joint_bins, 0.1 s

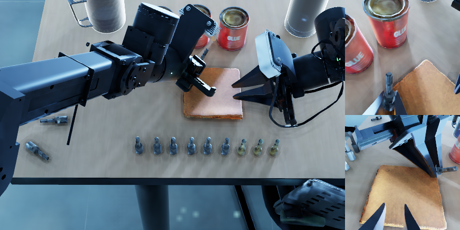R joints 4 139 102 -46 -66 -85, 454 -112 30, -5 91 -42, 100 5 0, 20. L joints -32 135 98 -5 9 10, 507 -34 29, 54 -51 -67, -69 -72 -1, 12. Camera -6 -11 698, 52 2 -86, 3 -100 0

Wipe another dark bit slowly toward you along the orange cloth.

128 128 128 128 128 128 59 128 128 128 128 129 129 0
